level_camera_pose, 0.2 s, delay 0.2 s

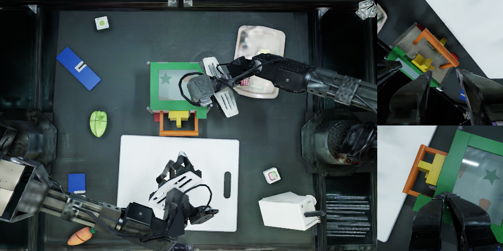R 34 730 112, -61 75 -25, -36 2 93, 0. L -14 724 -38, 9 77 63, -65 52 -55, 32. Camera 856, 2 100 7, 100 -2 0
R509682278439575475464502593000 L497681240509577563435552445032

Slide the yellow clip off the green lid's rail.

R508681279438574475464501593000 L498678253504594535402511482033
